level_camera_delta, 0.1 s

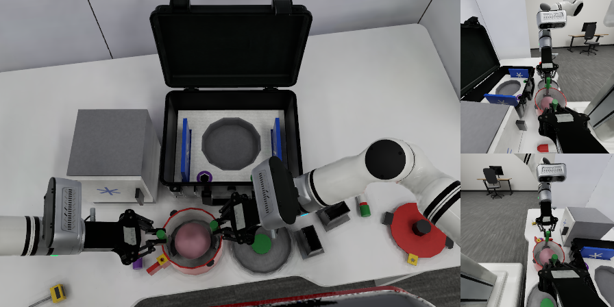R -18 710 184, -71 70 -9, -13 0 99, 14. L -129 712 166, 81 58 13, 15 1 -99, 14. Camera 827, 0 91 42, 100 0 0

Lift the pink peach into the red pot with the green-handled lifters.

R500500500500500500486 L500483500500500500486
